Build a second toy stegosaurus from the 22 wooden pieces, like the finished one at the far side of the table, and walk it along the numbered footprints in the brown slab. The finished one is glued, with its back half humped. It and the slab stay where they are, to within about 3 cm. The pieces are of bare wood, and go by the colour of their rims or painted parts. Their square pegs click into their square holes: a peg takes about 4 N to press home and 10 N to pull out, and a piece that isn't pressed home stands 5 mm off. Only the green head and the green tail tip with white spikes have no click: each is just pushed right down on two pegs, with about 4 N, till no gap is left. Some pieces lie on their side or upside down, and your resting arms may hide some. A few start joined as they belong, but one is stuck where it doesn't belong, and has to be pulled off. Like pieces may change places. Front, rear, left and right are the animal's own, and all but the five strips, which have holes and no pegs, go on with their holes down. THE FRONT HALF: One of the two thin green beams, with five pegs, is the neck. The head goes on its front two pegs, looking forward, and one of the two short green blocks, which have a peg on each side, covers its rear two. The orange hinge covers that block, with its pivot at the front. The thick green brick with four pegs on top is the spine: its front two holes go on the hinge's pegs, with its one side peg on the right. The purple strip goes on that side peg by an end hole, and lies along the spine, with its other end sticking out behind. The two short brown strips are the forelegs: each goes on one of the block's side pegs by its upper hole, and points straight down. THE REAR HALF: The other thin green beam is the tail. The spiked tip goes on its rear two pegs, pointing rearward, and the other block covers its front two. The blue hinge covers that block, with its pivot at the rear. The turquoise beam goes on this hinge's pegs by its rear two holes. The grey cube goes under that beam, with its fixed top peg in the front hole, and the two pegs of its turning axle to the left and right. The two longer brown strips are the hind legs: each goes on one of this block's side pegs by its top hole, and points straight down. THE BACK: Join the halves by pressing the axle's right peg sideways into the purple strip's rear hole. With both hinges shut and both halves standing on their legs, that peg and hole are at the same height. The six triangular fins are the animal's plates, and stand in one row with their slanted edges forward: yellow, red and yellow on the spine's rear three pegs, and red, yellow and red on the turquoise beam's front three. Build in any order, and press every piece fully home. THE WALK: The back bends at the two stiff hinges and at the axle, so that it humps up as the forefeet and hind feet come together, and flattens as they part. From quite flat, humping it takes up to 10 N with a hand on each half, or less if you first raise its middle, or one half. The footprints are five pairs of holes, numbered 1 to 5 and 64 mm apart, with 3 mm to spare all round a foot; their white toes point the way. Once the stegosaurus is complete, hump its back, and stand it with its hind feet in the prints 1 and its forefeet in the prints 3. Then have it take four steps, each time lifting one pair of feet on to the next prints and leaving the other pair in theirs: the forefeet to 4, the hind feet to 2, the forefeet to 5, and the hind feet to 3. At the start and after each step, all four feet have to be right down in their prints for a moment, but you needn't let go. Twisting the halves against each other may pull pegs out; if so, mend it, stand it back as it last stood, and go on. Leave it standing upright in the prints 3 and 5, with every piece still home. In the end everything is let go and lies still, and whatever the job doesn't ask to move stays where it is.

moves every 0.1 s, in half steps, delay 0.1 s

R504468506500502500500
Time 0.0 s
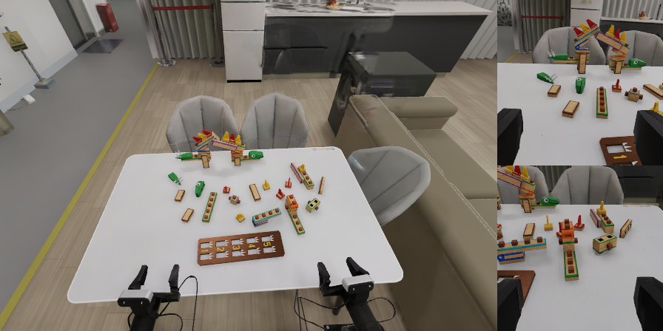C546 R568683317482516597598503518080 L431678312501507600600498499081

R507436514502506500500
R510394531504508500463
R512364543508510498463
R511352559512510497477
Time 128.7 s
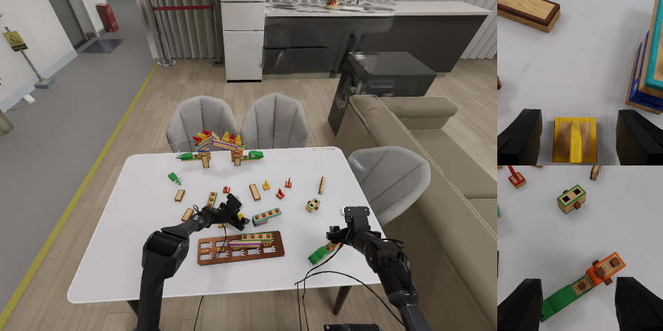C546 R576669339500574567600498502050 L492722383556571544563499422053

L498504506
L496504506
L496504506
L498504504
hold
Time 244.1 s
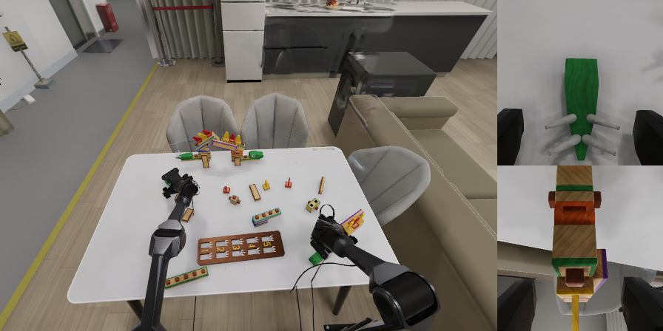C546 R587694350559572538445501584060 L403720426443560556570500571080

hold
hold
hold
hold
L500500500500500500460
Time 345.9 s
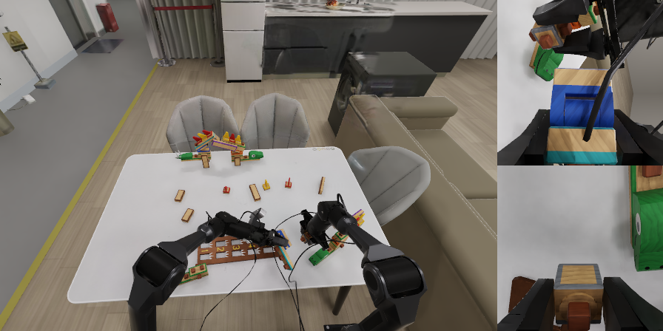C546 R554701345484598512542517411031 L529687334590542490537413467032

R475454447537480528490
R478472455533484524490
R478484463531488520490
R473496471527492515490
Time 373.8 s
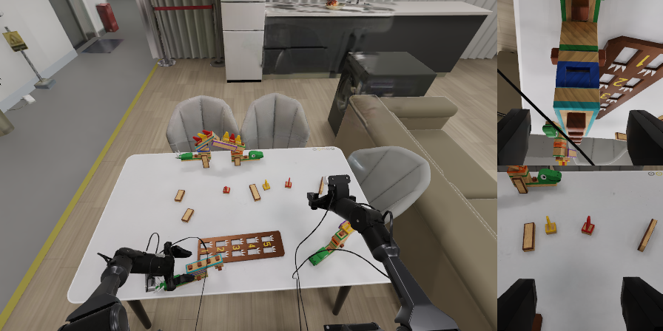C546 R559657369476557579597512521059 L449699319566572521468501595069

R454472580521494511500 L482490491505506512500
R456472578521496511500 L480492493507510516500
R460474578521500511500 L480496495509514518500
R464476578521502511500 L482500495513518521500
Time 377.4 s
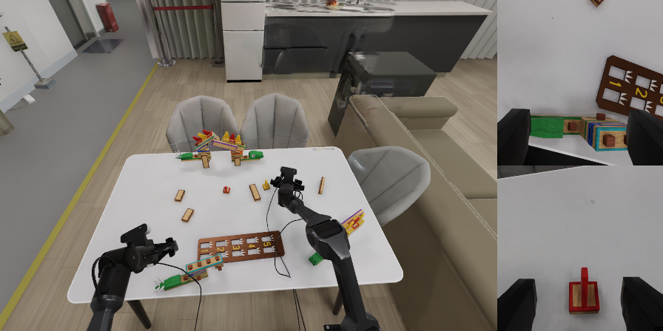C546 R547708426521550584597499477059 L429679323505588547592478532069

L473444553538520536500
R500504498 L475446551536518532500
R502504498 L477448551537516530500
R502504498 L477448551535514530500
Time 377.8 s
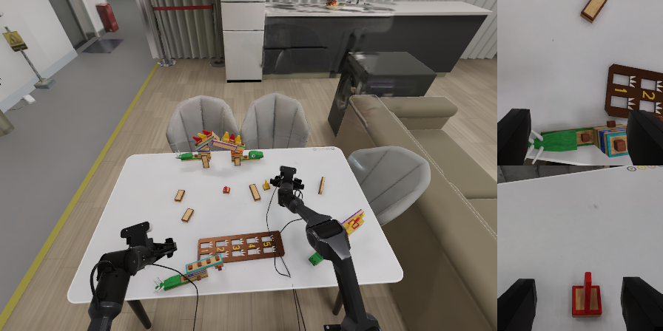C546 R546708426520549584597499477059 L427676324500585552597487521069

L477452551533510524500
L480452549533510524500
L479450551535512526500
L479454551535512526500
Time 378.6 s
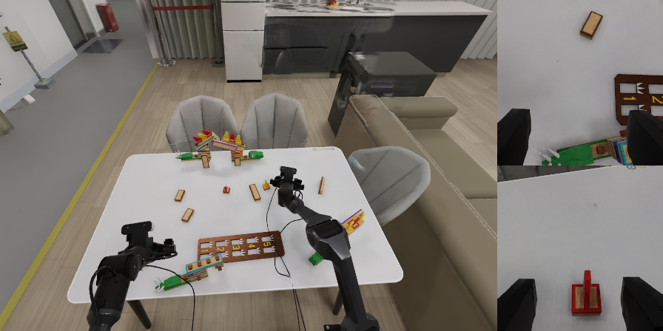C546 R547708426520550584597499477059 L426673326496581558599497511069

L486468543525504513500
L486468543525502513500
L486468543525502513500
L488470539523502511500
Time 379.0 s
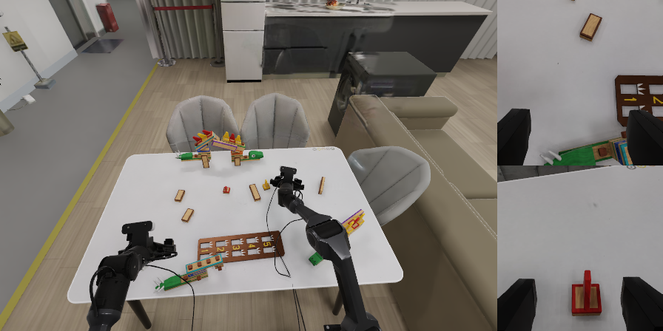C546 R547708426520550584597499477059 L425672327495580560600499509069

L490476534522500507500
L495480528518500503500
L497484522514500501500
L499486516510500501500
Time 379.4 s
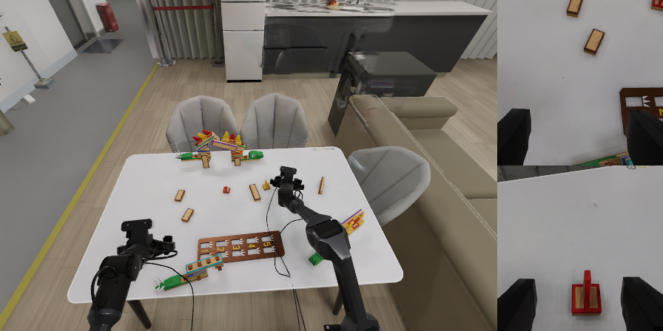C546 R547708426520550584597499477059 L424670330493575565600501509069

L497492510
L498496506
hold
hold
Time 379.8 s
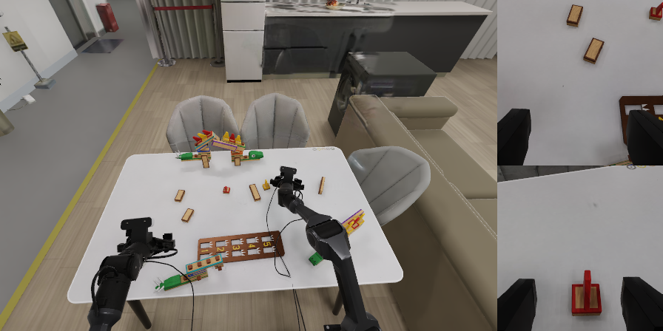C546 R547708426520550584597499477059 L424669331493574567600501509069

hold
hold
R510524501
R518544499
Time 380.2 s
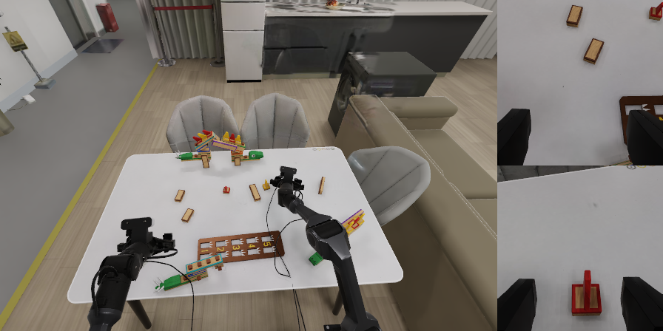C546 R547708426520550584597499477059 L424669331493574567600502509069

R520552499
R520552509
R515550517
R511536515
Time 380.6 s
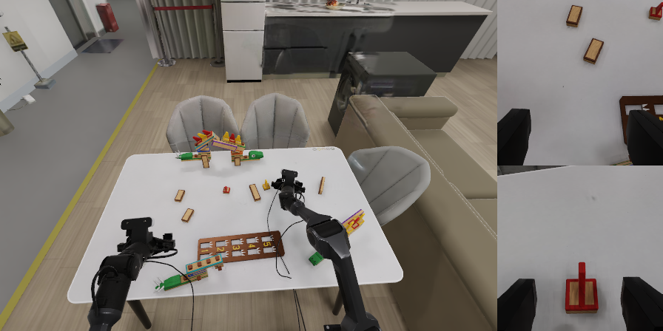C546 R548715426519550585597500478059 L424669331493574567600502508069

R511528517
R511520519
R511520519
R513522517
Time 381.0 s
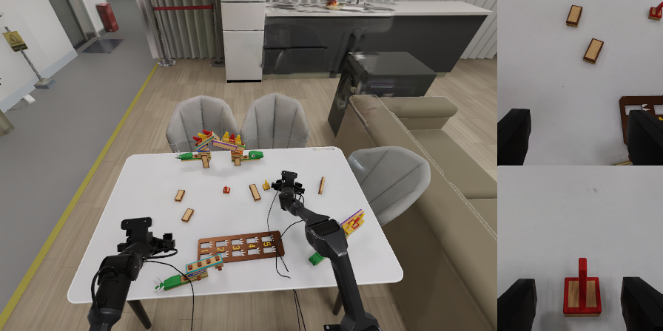C546 R549718429519550585597501478059 L424669331493574567600501509069

R511518511
R511516511
R511516513
R511518515
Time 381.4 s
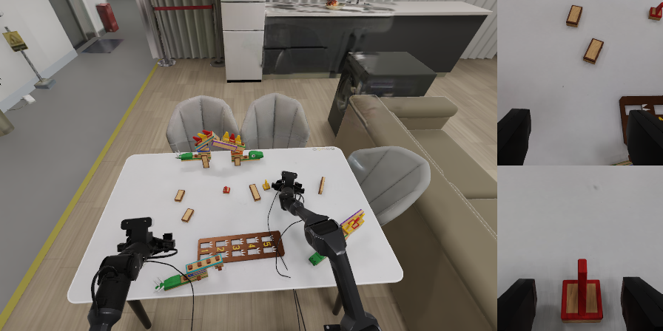C546 R549720430519550585598500478059 L424669331493574567600501509069

R511516511
R510512506
R510508504
R508506504
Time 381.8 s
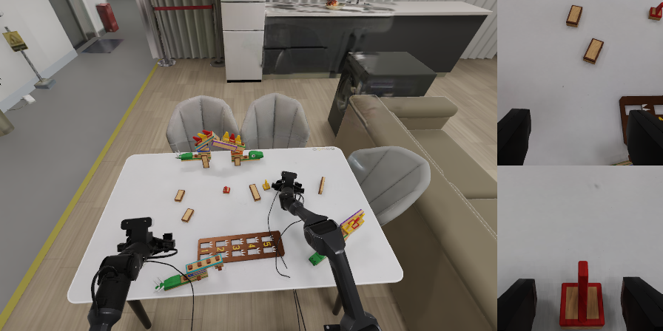C546 R550721431519550585598500478059 L424669331493574567600501509069

R508506504
R510506503
R508506502
R506502500
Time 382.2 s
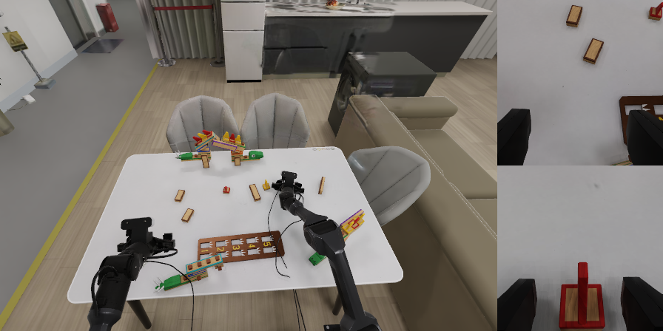C546 R550722431519550584597500478059 L424669331493574567600501509069

R504500500
hold
hold
R502500500500500500460
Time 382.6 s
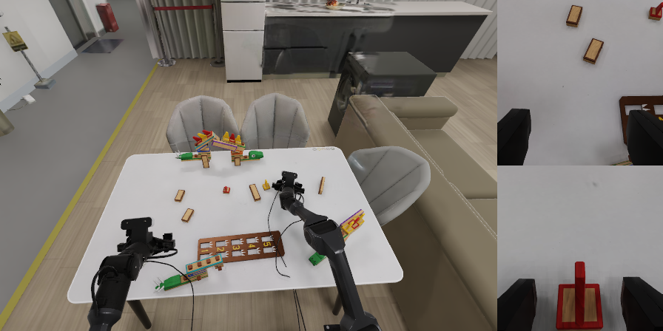C546 R550722431520550584597500477059 L424669331493574567600501509069

R500500500500500500460
R500490500500500500460
R500480500500500500471
R488450497502496500471
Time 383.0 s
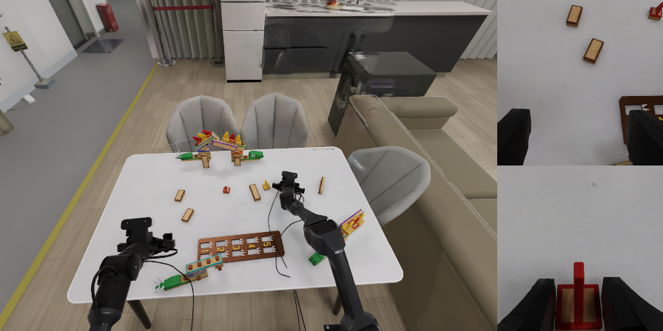C546 R550722431520550584597499477030 L424669331493574567600501509069

R476422497504490500471
R444400493506478502490
R413396488506466502490
R393418481506460502490
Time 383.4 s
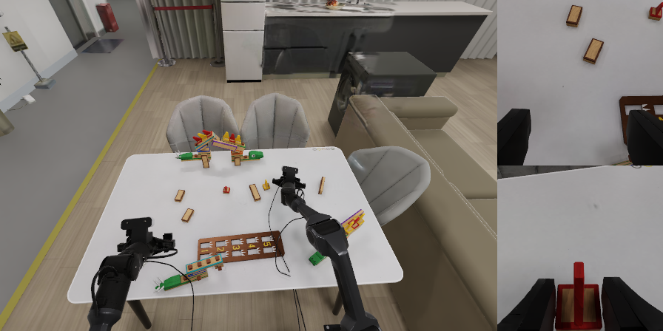C546 R548709432516548586598499482030 L424669331493574567600501509069

R385442478504458502490
R387458476504458502490
R391464474504458502490
R395462471504460502490
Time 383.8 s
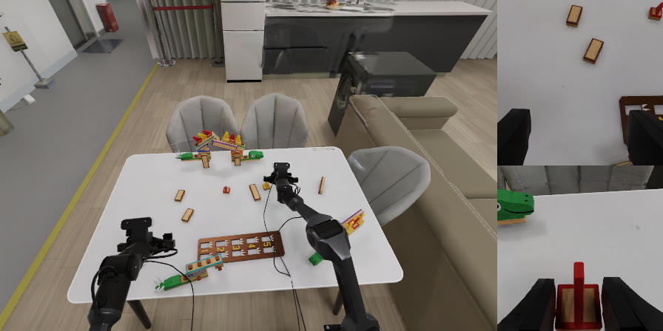C546 R532701429499546589600500501030 L424669331493574567600501509069

R397462471504460502490
R396462467504460502490
R394464463504460504490
R396466459502460504490
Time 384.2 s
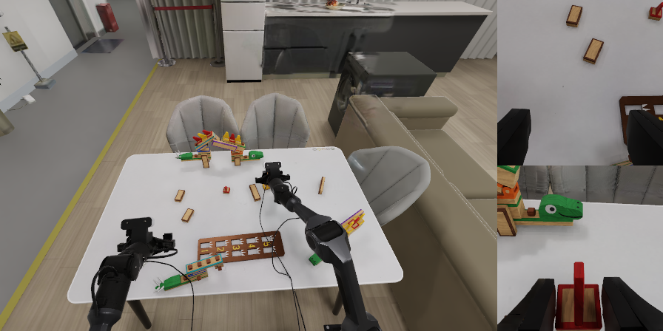C546 R520696426483544588598500518030 L424669331493574567600501509069

R396466455502460504490
R396464451502458504490
R400466449502460506490
R401468443502460508490
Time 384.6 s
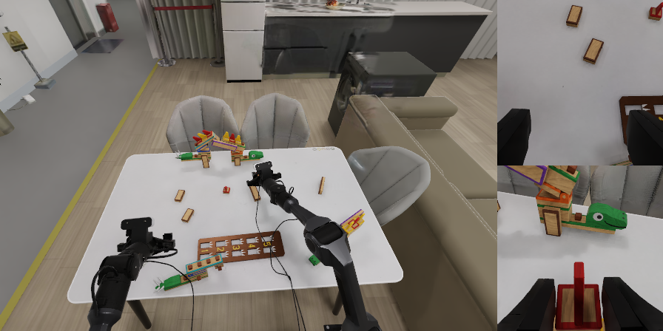C546 R507692421468542585593498536031 L424669331493574567600501509069

R399468439500460508490
R401468437500460508490
R401468433498460508490
R404470427498458508490
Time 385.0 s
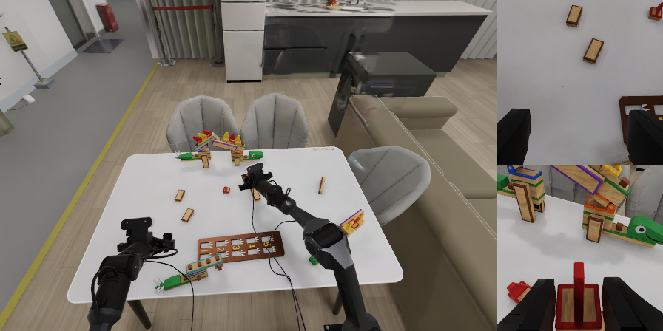C546 R495688414454541579585497552031 L424669331493574567600501509069

R410472425496460508490
R412476421494462506490
R416476418494462506490
R422478420492464506490
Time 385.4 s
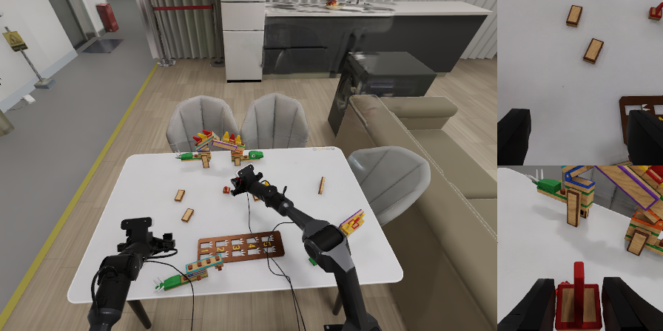C546 R483684405440541569574496567031 L424669331493574567600501509069

R426480416492464506490
R428482412492464506490
R432482414492466506490
R436484411492466504490
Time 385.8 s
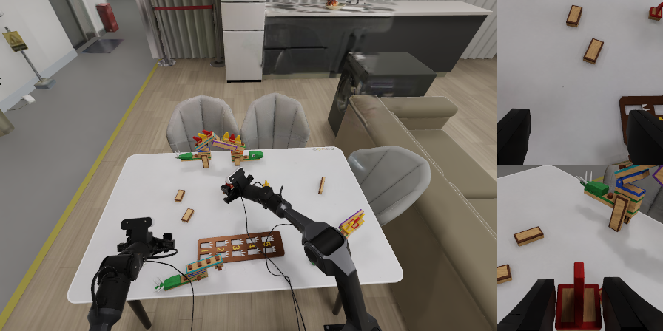C546 R473682394428542556560496580031 L424669331493574567600501509069

R439484407490464503490
R443486407490466503490
R445488403490466503490
R449488399488466503490
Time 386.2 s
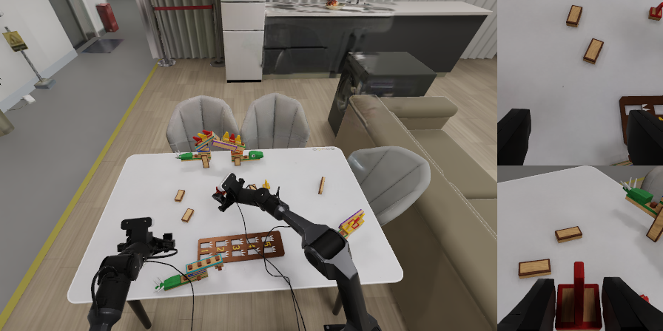C546 R466680382421544542544494589031 L424669331493574567600501509069

R453490403488466501490
R455490400488466501490
R457492396488464501490
R461492400486468501490
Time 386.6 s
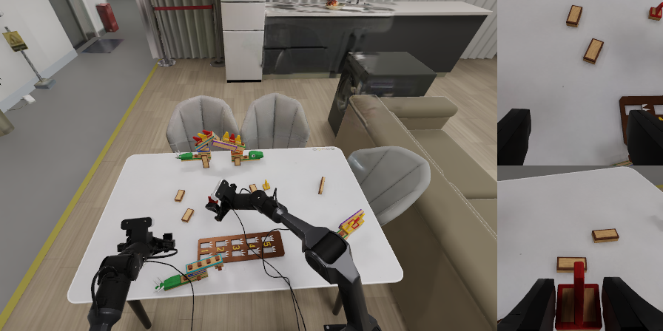C546 R461679370416547527528493596031 L424669331493574567600501509069

R465492396486466501490
R467494392486466501490
R471496398484468501490
R473496395484466501490
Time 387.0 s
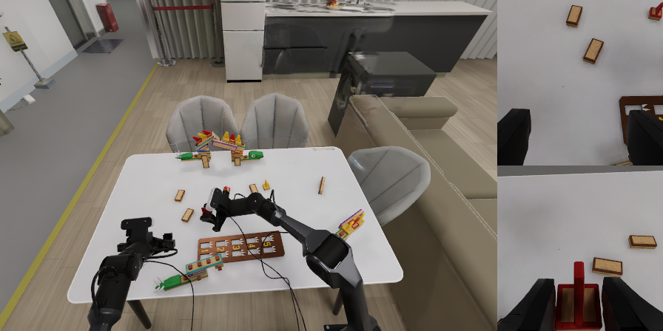C546 R457678357415551512510493599031 L424669331493574567600501509069

R476498389484464501490
R479498395484466503490
R481502391484466503490
R484506387484464503490
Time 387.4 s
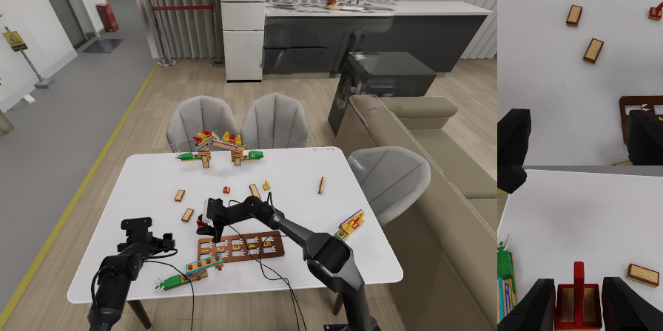C546 R455678344415553497493494600031 L424669331493574567600501509069

R485504399484468505490
R485514399482468505490
R487522401480470507490
R488516421480478507490
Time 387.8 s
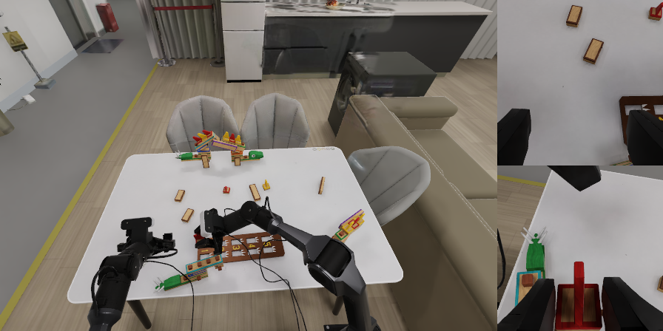C546 R455681333418555484476493597031 L424669331493574567600501509069

R487522433480484509490
R487526443478488509490
R489522449478490509490
R488524457478494507490
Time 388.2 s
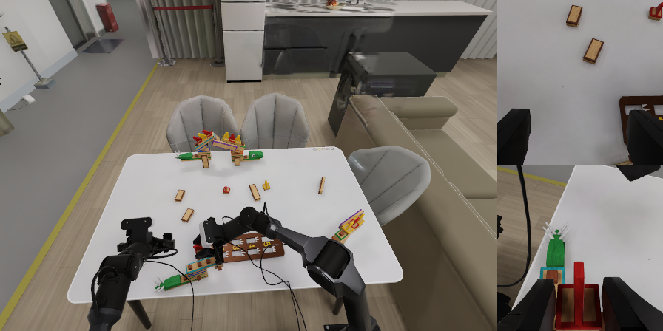C546 R455685327419555479469492595031 L424669331493574567600501509069

R488528463478496507490
R488528467476498507490
R486530467476498505490
R486528467476498505490
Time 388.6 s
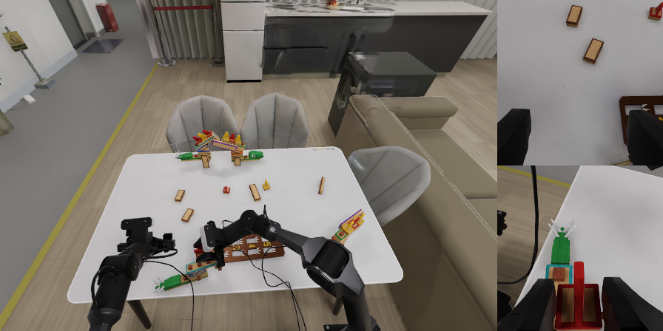C546 R455688326419555478468491594031 L424669331493574567600501509069

R486526467476498505490
R486520467476498505490
R486520465476498507490
R486520465476498507490
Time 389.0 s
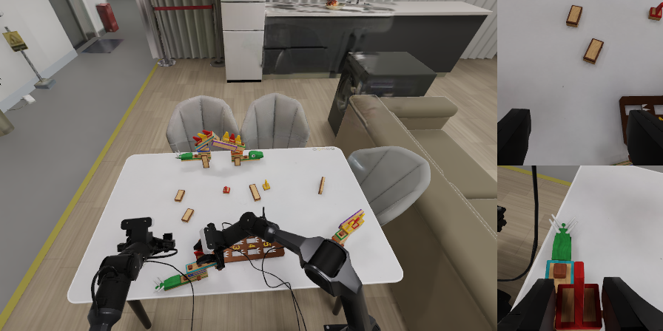C546 R455691326419555477467491594031 L424669331493574567600501509069

R486520465476498505490
R488514467476500505490
R488510467476500505490
R490508469476500505490
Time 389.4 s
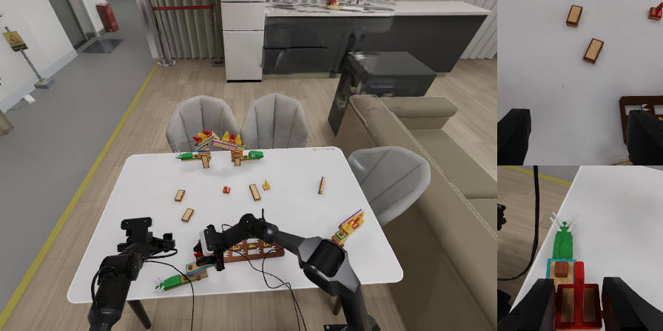C546 R455693325419555477467491594031 L424669331493574567600501509069

R490504469476498505490
R490504467476498505490
R490504469476498507490
R489502471478498505490
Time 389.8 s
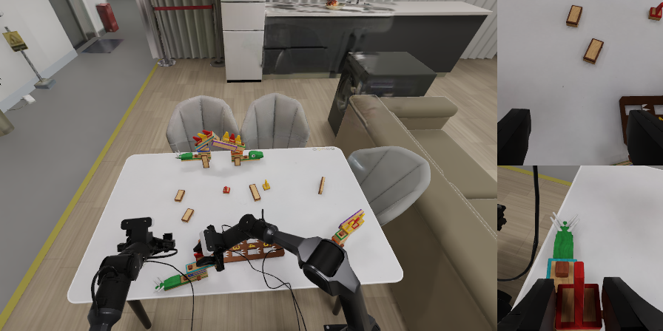C546 R455694324419554476468494594031 L424669331493574567600501509069

R491498480484500505490
R495494488490500503490
R496494494494500504490
R498496496
